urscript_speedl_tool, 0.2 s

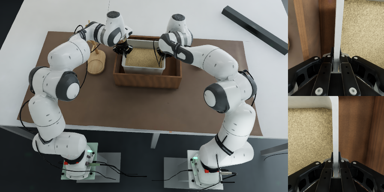R 141 1016 776, -12 99 0, 99 12 -7, 9. L -126 1016 796, 9 100 0, 100 -9 -1, 9. Camera 1139, 0 90 43, 100 -1 0

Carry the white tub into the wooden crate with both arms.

speedl(in_tool([-0.007, 0.004, 0.038, 0.00, -0.02, 0.00]), a=5) # right
rq_move(255) # right
speedl(in_tool([-0.006, -0.006, 0.035, -0.01, -0.04, 0.00]), a=5) # left
rq_move(255) # left
